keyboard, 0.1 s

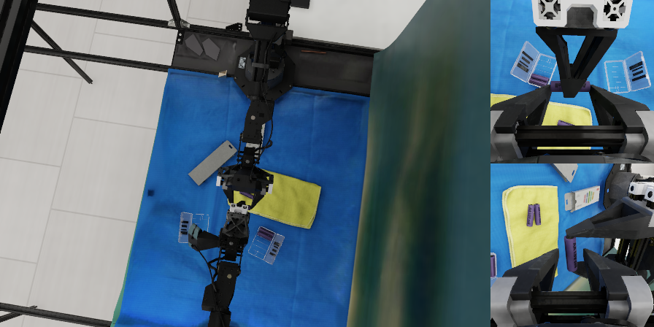R -16 1110 78, 12 65 75, 9 -76 64, 30. L -11 1109 94, -12 65 -75, -99 -1 15, 48. Camera 1302, 0 98 18, 100 0 0

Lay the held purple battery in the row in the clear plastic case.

R> x2 L> x6
